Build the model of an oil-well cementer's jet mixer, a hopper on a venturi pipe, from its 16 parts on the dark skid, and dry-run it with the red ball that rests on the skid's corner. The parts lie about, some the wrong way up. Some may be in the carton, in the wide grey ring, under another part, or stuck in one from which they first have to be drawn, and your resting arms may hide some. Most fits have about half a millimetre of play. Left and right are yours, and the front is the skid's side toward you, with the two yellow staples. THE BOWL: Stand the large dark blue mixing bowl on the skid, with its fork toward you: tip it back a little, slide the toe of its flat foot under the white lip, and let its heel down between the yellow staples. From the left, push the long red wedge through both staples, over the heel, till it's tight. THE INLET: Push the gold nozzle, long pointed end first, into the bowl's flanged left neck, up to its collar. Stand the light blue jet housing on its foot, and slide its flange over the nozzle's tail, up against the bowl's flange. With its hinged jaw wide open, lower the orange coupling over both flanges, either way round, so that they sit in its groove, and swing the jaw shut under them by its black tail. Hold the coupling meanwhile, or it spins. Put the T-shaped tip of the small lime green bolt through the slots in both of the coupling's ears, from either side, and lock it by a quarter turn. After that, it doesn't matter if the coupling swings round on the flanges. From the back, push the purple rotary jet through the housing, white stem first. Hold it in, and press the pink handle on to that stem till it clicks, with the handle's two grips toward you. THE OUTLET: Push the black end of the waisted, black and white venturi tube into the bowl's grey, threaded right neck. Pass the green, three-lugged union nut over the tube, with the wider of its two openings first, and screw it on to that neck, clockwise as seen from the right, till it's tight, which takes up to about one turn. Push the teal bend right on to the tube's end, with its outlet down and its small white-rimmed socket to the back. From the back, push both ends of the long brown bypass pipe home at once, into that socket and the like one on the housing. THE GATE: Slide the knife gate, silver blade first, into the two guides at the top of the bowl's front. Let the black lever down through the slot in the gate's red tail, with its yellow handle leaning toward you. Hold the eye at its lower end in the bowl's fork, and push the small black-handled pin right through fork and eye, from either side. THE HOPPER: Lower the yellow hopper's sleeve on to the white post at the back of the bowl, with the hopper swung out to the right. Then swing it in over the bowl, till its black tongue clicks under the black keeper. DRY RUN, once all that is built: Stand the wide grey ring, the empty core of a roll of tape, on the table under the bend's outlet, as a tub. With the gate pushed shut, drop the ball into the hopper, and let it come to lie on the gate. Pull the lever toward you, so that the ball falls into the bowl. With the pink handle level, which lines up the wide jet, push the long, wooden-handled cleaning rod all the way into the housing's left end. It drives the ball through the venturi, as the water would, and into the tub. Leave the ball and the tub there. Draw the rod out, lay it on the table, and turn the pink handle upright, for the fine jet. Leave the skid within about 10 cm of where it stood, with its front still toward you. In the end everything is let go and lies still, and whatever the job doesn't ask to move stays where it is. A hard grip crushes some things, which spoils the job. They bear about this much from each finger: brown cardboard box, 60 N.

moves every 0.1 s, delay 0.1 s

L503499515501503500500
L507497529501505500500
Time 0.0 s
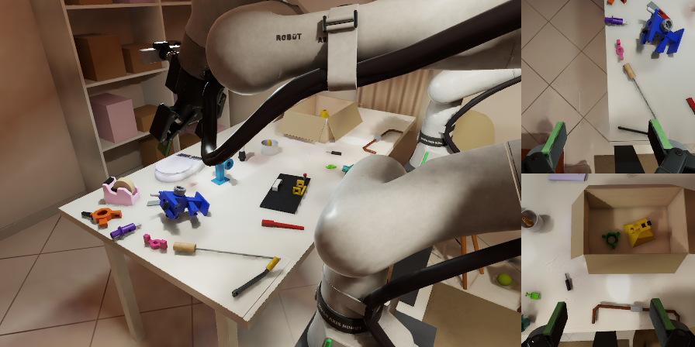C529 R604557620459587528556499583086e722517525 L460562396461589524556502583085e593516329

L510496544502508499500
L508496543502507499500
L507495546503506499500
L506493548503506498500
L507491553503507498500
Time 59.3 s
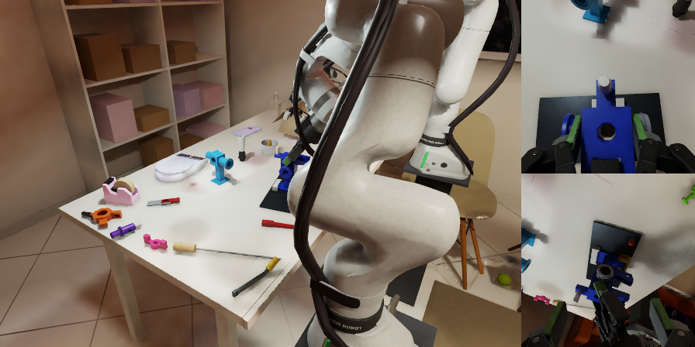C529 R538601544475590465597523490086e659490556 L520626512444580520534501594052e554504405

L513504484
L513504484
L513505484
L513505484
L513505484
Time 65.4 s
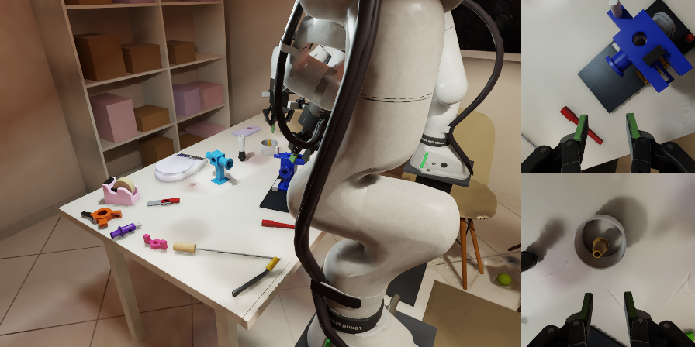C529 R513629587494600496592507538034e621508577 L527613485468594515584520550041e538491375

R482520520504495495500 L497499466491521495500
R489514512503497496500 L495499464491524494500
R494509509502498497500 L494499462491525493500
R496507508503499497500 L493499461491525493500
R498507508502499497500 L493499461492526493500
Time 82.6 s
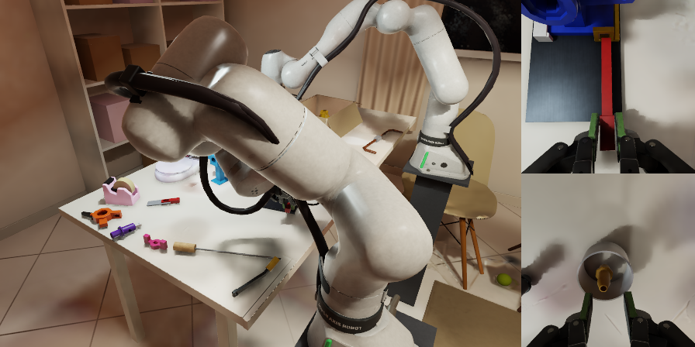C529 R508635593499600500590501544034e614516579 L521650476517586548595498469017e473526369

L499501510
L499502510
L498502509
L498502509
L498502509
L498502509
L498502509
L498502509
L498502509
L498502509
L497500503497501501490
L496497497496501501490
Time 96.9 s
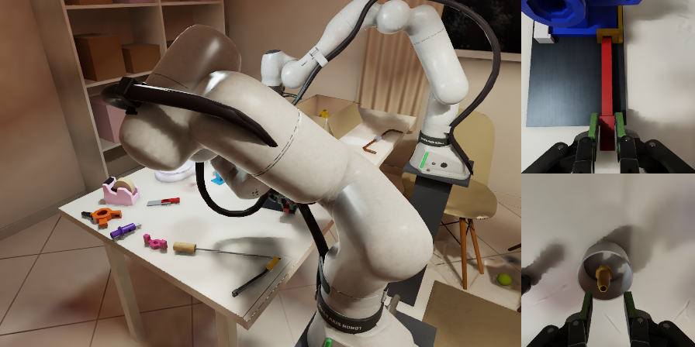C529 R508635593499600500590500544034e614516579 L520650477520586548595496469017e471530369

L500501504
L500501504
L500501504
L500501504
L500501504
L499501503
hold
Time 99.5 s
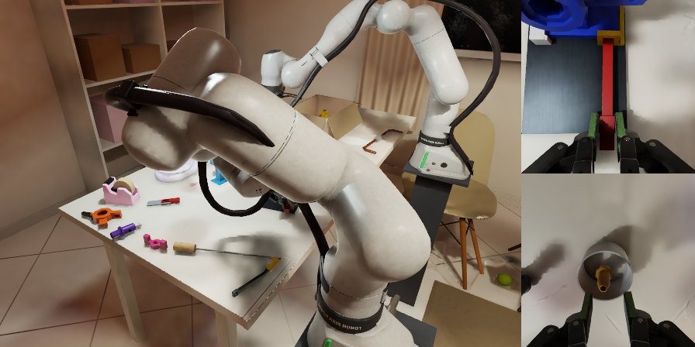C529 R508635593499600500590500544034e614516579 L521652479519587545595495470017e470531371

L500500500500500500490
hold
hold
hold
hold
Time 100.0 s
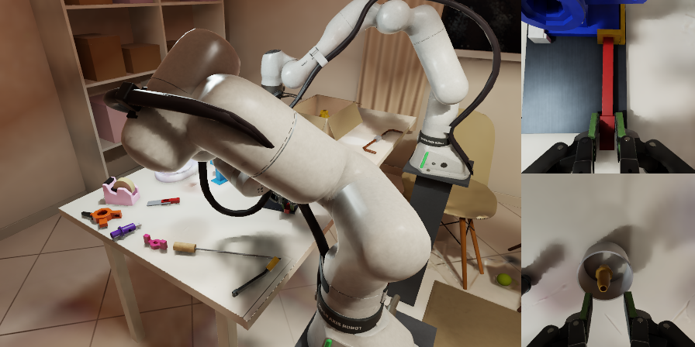C529 R508635593499600500590500544034e614516579 L521653479519588544595494470017e470531371

Le502497503
Le503496503
hold
L500499500499500501490
L500497500
L500496499498500502490
L500494499498500503490
L500493499498500504490
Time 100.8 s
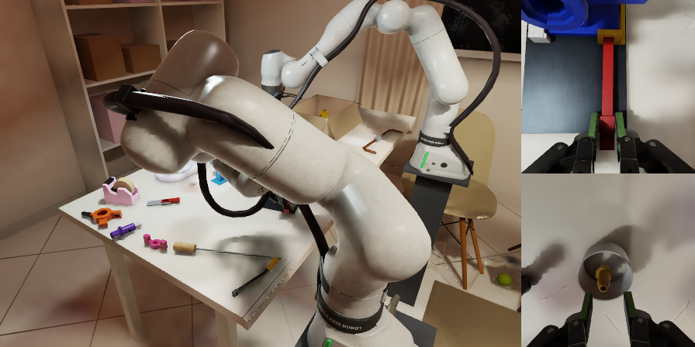C529 R508635593499600500590500544034e614516579 L521653479520588543595493470017e470532371

L500492498498500504490
L500492499498500505490
L500492499498500504490
L500492500498500504490
L500493500499500504490
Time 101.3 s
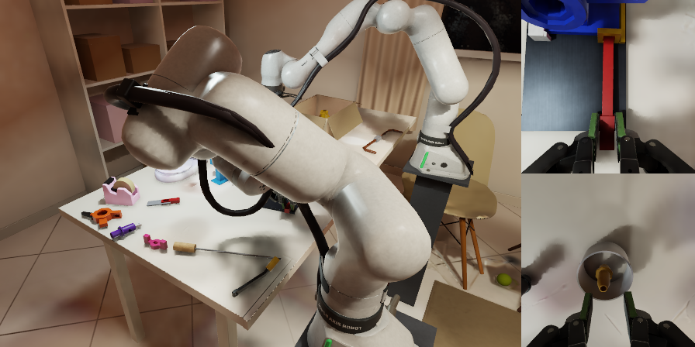C529 R508635593499600500590500544034e614516579 L521652479519589542596493471017e471530371

L501493503499500504490
L502494505500500504490
L503494507500500503490e506492507
L503494509e505494508
L504494511
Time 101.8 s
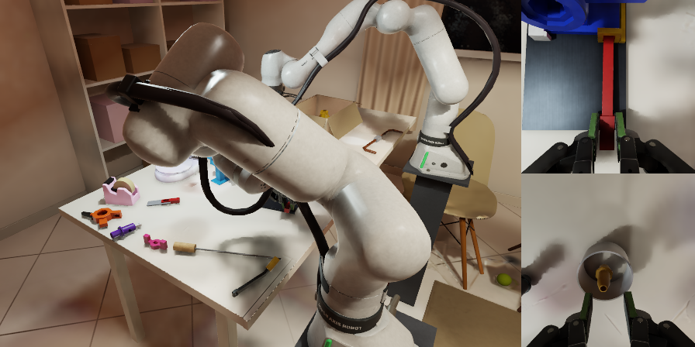C529 R508635593499600500590500544034e614516579 L521652479518590541596494471017e471529371

L505494512
L505495512
L505495511
L504495511
L504495510
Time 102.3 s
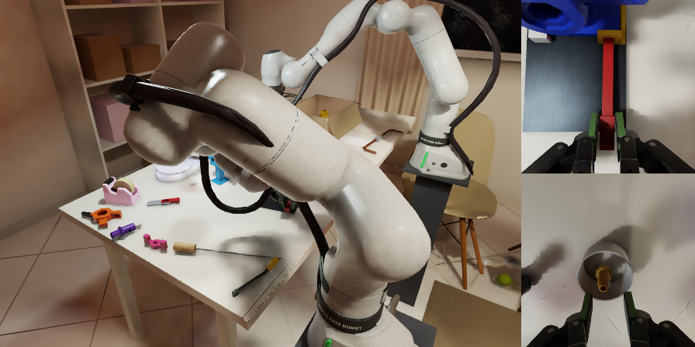C529 R508635593499600500590500544034e614516579 L521652479517590540596495471017e471529372

L504495510
L504495510
L504495510
L504495510
L503494507
L502494504
L501494502
L501494502
L501493501
L501493501
L501492502
L501492502
L501491502
L502491503
L502491504
L502491506
L503491507
L503491507
L503491507
L503491507
L503491507
L503491507
L503491507
L503491507
L503491507
L502492504
L501493502
L501493499
L500494497
L500494497
L500494497
L500494497
L500494497
L500494497
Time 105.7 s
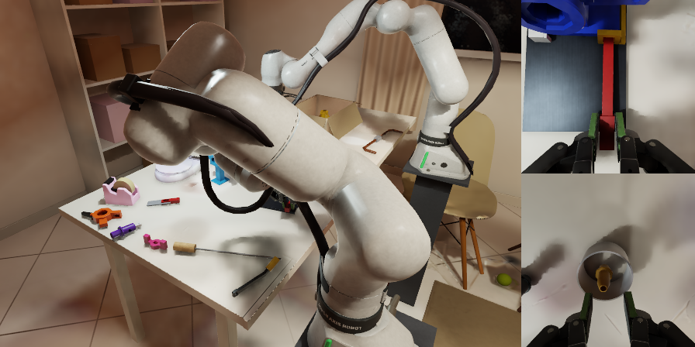C529 R508635593499600500590500544034e614516579 L521651479517590540596495471017e472529372

L500494497
L501495498
L501497499
L502499501
L502500501
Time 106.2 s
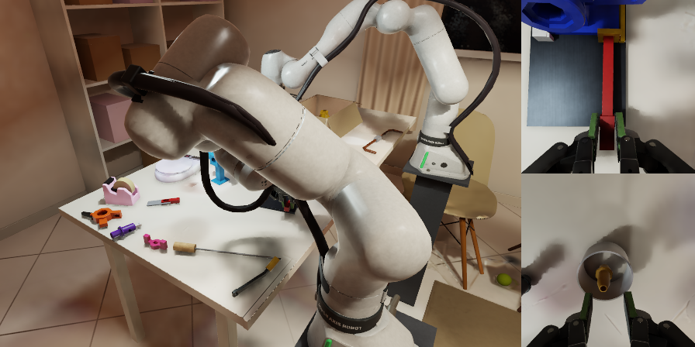C529 R508635593499600500590500544034e614516579 L521650478516590541596497471017e473526371

L502500502
L502501502
L502501502
L502501502
L502501502
L502501502
L502501502
L502501502
L502501502
L502501502
L502501502
L501501502
L501501501
hold
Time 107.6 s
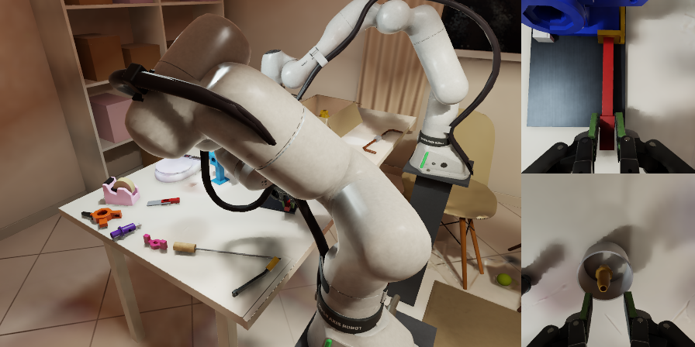C529 R508635593499600500590500544034e614516579 L521650478516590541596496471017e473526371

hold
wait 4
L501501501
L502501504
L503501506
L503501508
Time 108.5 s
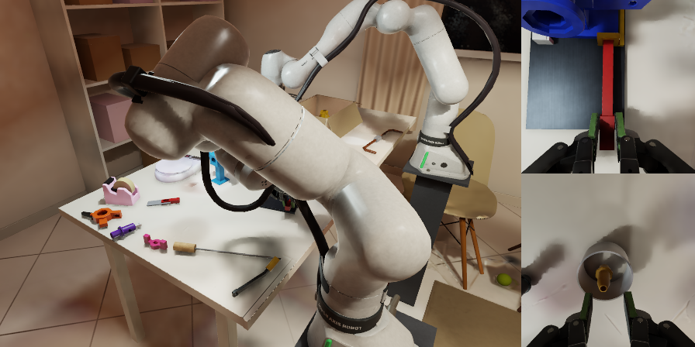C529 R508635593499600500590500544034e614516579 L522650479516590542596496471017e473527372

L503501509
L503501509
L503501509
L503501509
L503501509e495509504
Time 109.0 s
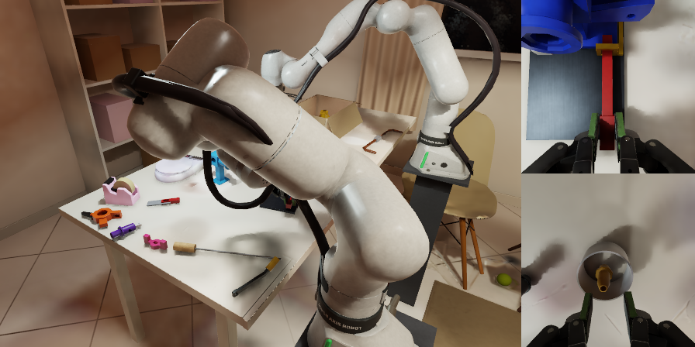C529 R508635593499600500590500544034e614516579 L523650482516589542595497470017e473528374

L503501509e494511503
L502501507
L502499505
L501498504
L500497502
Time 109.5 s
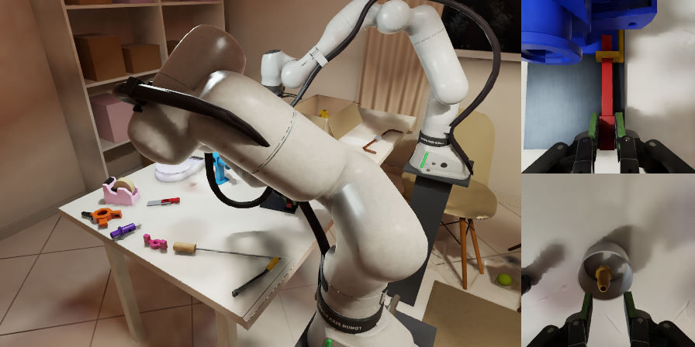C529 R508635593499600500590500544034e614516579 L523651484517589542595496471017e471530375

L500497502
L500497501
L500498501
hold
hold
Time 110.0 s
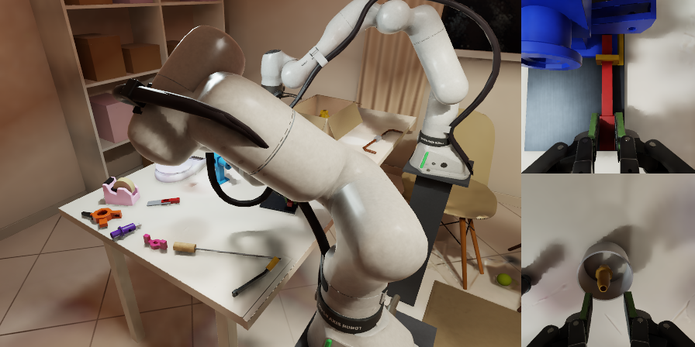C529 R508635593499600500590500544034e614516579 L524650485516590542596497471017e471531375

hold
L498500499
L498500499
L498500499
L498500499
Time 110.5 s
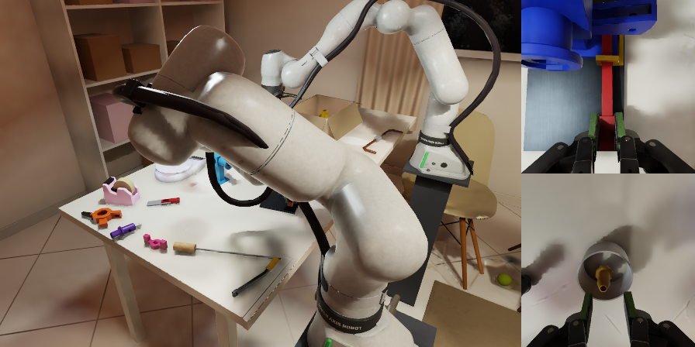C529 R508635593499600500590500544034e614516579 L524650485516590541596496472017e471531375

hold
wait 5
L500501501501500500490
L501502503502500500490
L502503505503500499490
L502504507505500499490
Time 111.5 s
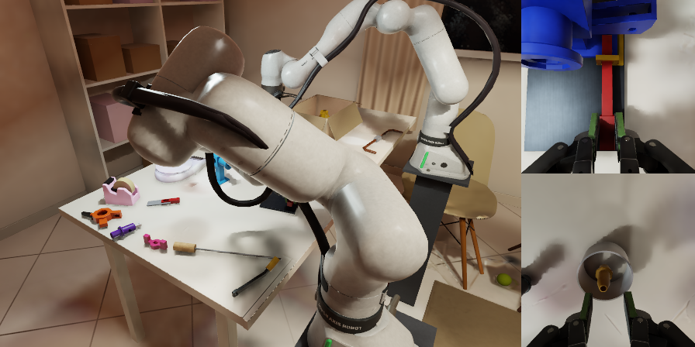C529 R508635593499600500590500544034e614516579 L524650485516590541596496471017e471531375

L503504509505500499490e490518500
L504504511504500498490e490519501
L505503512503499498490
L505502513
L505502513
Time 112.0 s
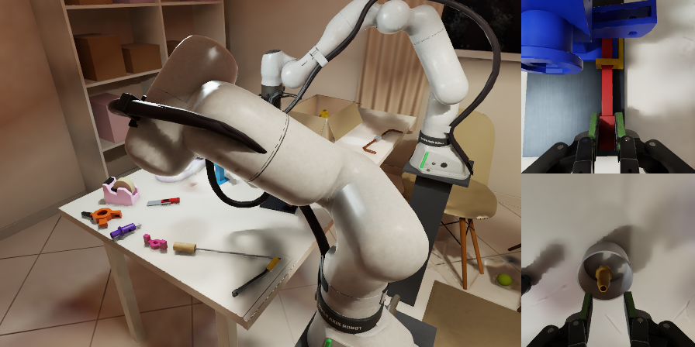C529 R508635593499600500590500544034e614516579 L524651486518588543595495471017e469535374

L505501514
L505501515e495514507
L506501517e495515508
L506500518503501501490
L507499519503501501490
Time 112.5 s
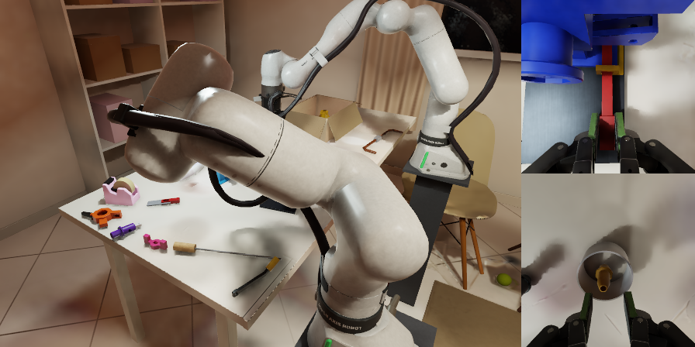C529 R508635593499600500590500544034e614516579 L525651488518588543596494471017e468537374

L507498520504501501490
L507498521504502501490e496516510
L508496522504502501490e495518510
L510495525504501500490
L511494528505501499490
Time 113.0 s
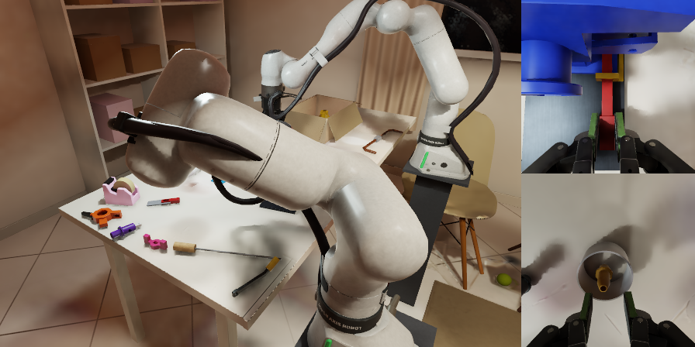C529 R508635593499600500590500544034e614516579 L526650490518588544595495471017e467540375

L511495527505501499490
L511493527505501499490
L511492527506501499490e495521511
L511491527506501499490e495521510
L512490527506501499490
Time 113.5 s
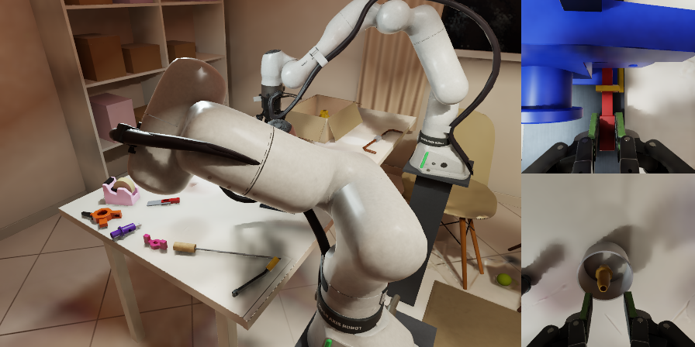C529 R508635593499600500590500544034e614516579 L527650493518588544595495470017e465544376

L512489528506501498490
L512489527506501499490
L511488526506501499490e497517510
L511488526506501499490e498516510
L511488526507501498490
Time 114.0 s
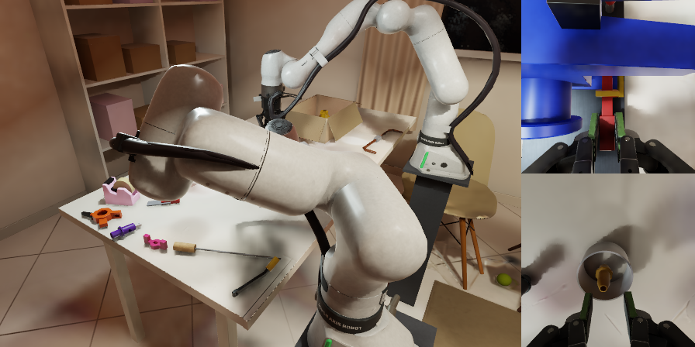C529 R508635593499600500590500544034e614516579 L527651495518588544595495470017e465546376

L511488525507501498490
L511488525507501498490
L511488524507501498490
L511488524507501498490
L511488524507501498490
L505494512504501499490
L501499501501500500490
L500499500
L500499500500500500515
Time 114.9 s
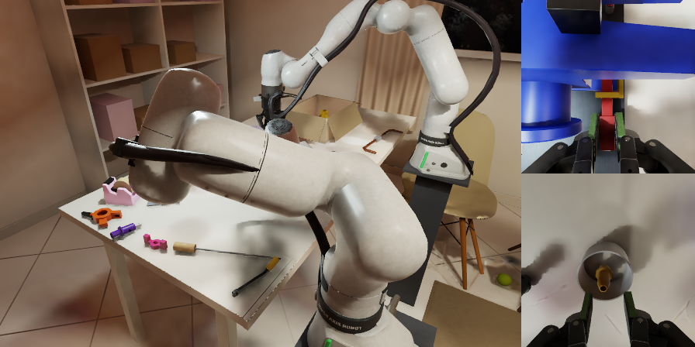C529 R508635593499600500590500544034e614516579 L527651495518588544595495471017e464548376

L500499500500500500515e498505497
L500499500500500500515e498505497
L503500500500501500507
L507501499
L508502499
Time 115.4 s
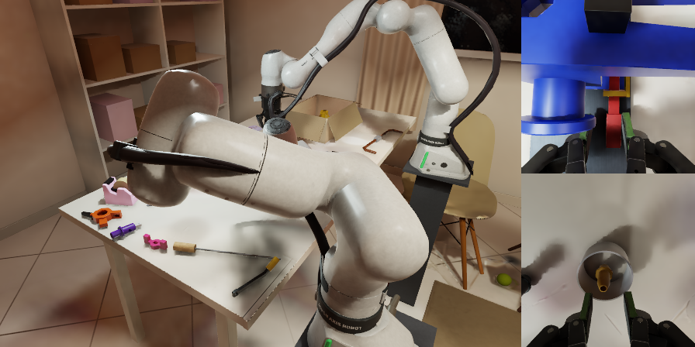C529 R508635593499600500590500544034e614516579 L525650495518588544596495471032e464548374

L507502499
L506501499
L504501500
hold
hold
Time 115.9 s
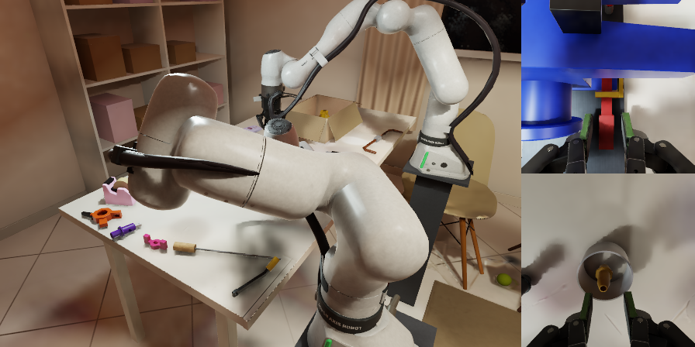C529 R508635593499600500590500544034e614516579 L527650495519588544595494470031e463549374

L498493497
L495486494
L491472486
L487460477
L486468477
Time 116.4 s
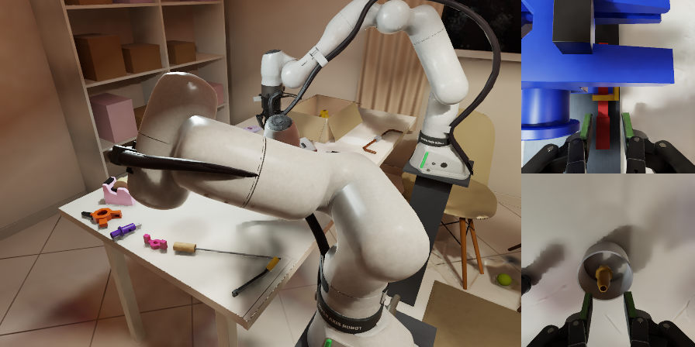C529 R508635593499600500590500544034e614516579 L528646495520587544595493469031e463548373

L487481479
L492495484498499503500
L497500489
L498501493
L497500494e502493498
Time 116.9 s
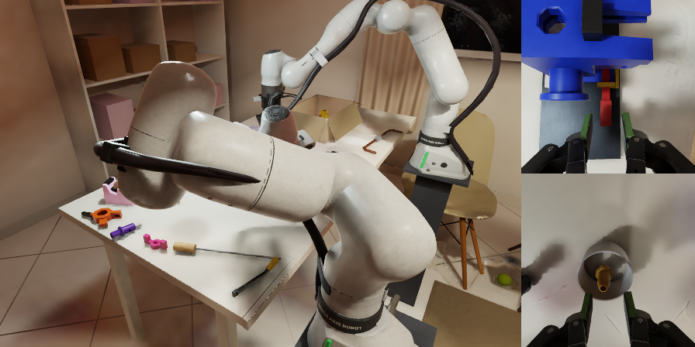C529 R508635593499600500590500544034e614516579 L526639491520587544595494470031e464543366

L496500496
L497499497
L497499498
L498499498
hold
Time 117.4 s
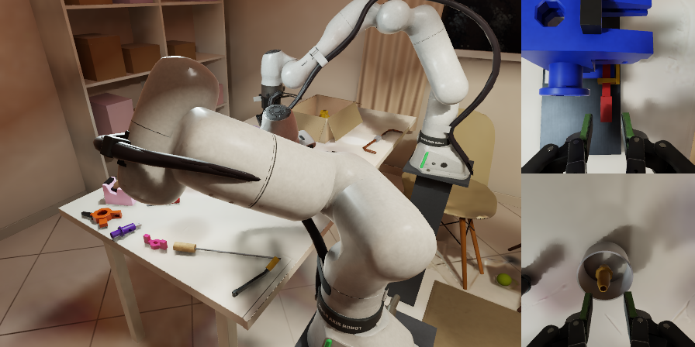C529 R508635593499600500590500544034e614516579 L525639490518588543595495470031e465542366

hold
hold
L502500501
L502500502
L501500502
L501500502
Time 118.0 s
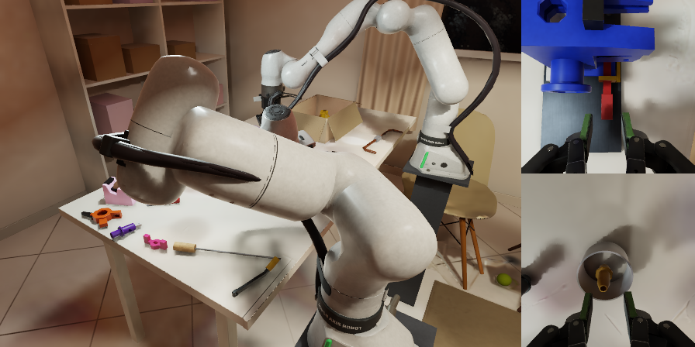C529 R508635593499600500590500544034e614516579 L525639489518588543595495470031e465541365

L501500502
L501500502
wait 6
R498500499500506500510
R497500498500512499510
R496501498499516499508
R495502497499519498500
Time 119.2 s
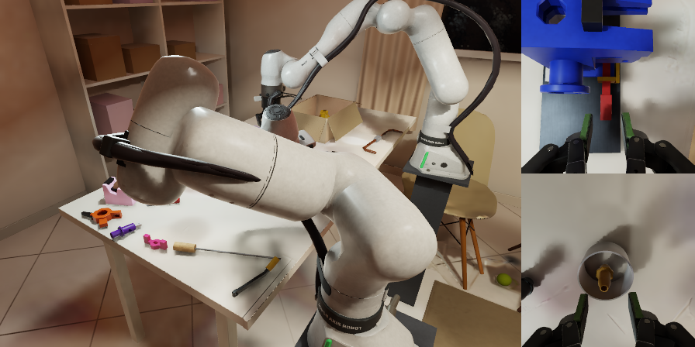C529 R507635593499600500592501538044e614516579 L525639489518588543595495470031e465541365

R496503498499514498500
R496503499499509498500
R497504500499505499500
R498503500500503499500
R499503500
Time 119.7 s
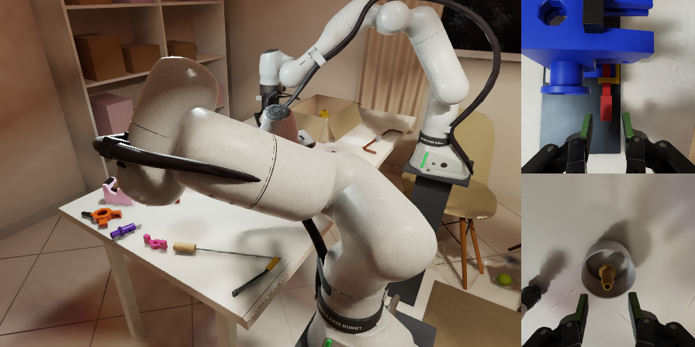C529 R507634592500600500596500526044e613517578 L525639489518588543595495471031e464542365

R499503500
R499503499
R499502500
hold
hold
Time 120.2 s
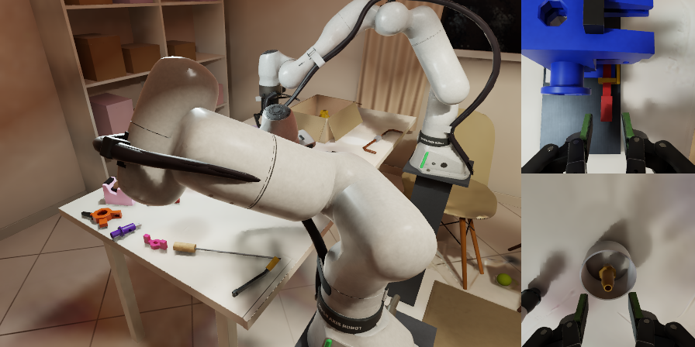C529 R506635592501600500597499525044e612517577 L525639490518588543595495471031e464542365

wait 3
R501508500
R501516500499500500500
R501519500
R499520500
R497518501
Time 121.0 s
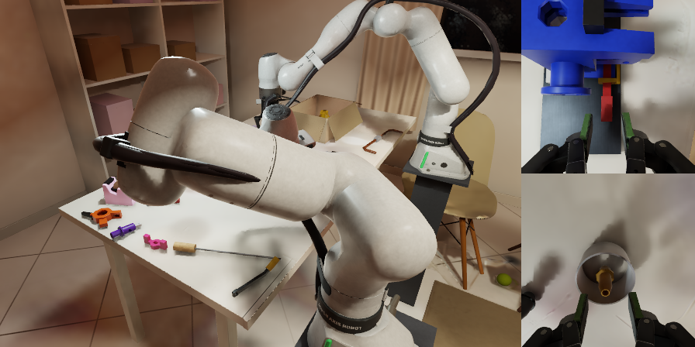C529 R507639592503600499597497524044e611519578 L525639490518588544595495471031e464542365

R495515501
R494514501
R494514501
R494510501
R494510501
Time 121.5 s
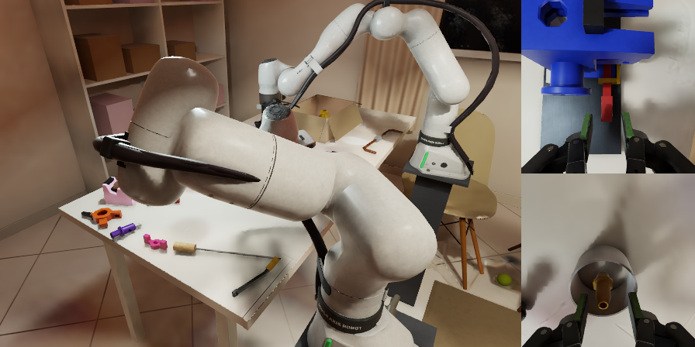C529 R508644592504600499597497524044e609521578 L525639490518588544595495470031e464542365

R494509501
R494509501
R495511501
R495514501
R495515501
R495515501
R495515501
R495515501
R495515501
R495515501
R495515501
R495515501
R495515501
R495504501
R494493501
R495493501500499503487
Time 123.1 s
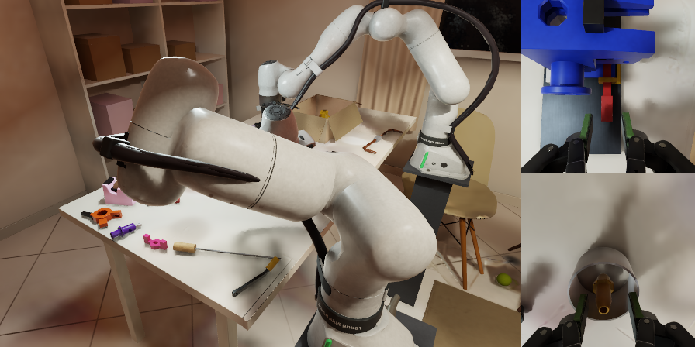C529 R508645592504600499597497524044e608522578 L525639489518588543595495471031e464542365

R495494501500499503487
R497496500500499502489
R499497500
R499498500
R500498500
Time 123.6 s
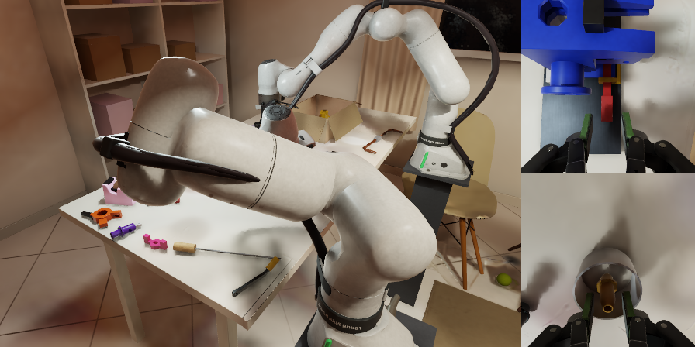C529 R506644592502600499597498524030e608522578 L525639489518588543595495471031e464542365

R500498500
R500498500
R500498500
R501498500
R502499499
R503499499
R503499500
